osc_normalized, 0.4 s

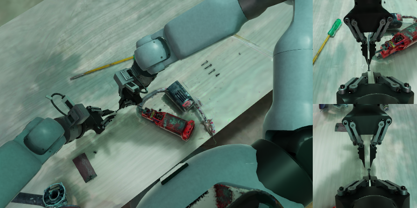R 374 -2 83, 0 50 -87, 100 0 0, 4. L 371 31 84, 0 -58 -82, -100 -1 0, 14. Camera 143 17 1011, 18 -13 -98, -60 -80 0

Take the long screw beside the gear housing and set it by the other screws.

[0.121, -0.531, 0.008, 0.054, 0.002, 0.000, 1.00, -0.035, 0.296, 0.119, -0.029, -0.006, 0.106, -0.88]
